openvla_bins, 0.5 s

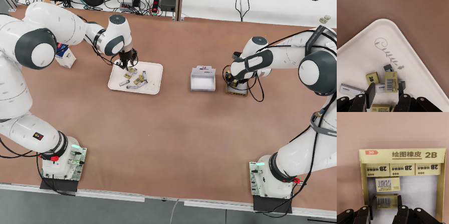R 386 -167 1248, -3 44 90, 99 16 -5, 38. L -230 -270 1228, -1 37 93, 68 -68 28, 41. Camera 1085, 2 -41 -91

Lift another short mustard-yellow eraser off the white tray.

128 128 128 128 128 128 0 127 133 137 128 127 128 120
